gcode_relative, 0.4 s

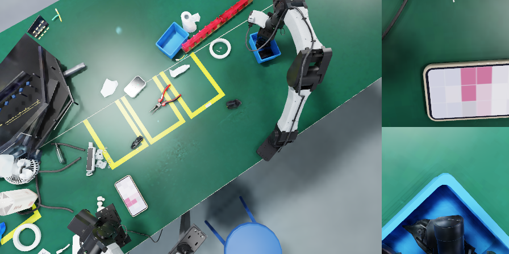R 366 -624 94, 22 -3 -97, 33 -94 10, 43. L 281 365 153, 3 9 -100, 95 -33 0, 97. Camera 240 18 1025, 9 -12 -99, -75 -66 1

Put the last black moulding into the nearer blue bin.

T1 G91 G1 X104.0 Y139.2 Z-3.2 A2.6 B-6.6 C15.4 S42.4
T2 G91 G1 X0.0 Y0.0 Z0.0 A0.0 B0.0 C0.0 S96.7
